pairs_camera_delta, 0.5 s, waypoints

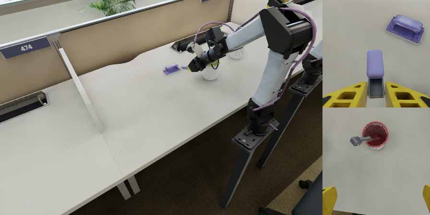R 563 -502 892, -23 41 88, 76 -49 43, 93. L 150 -206 910, -57 18 80, 57 -61 55, 17. Camera 612, -9 -72 -69

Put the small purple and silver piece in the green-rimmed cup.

R: position x=+0 y=+0 z=+0 rotation rx=+0.1 ry=+0.5 rz=+0.0 grip=+1 | L: position x=+109 y=-79 z=-10 rotation rx=-21.8 ry=+20.8 rz=-18.9 grip=-17
